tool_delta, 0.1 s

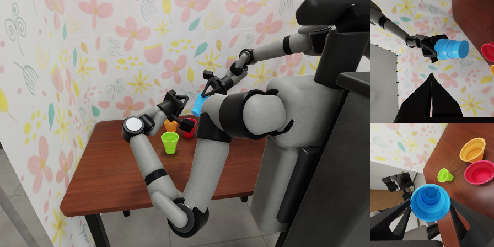R 83 356 797, -78 48 -41, 20 80 56, 78. L 3 310 709, 64 -6 77, -34 87 35, 0. Camera 586, 0 51 86, 100 0 0

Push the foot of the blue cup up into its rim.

R507482492511504506459 L502506502508499494500
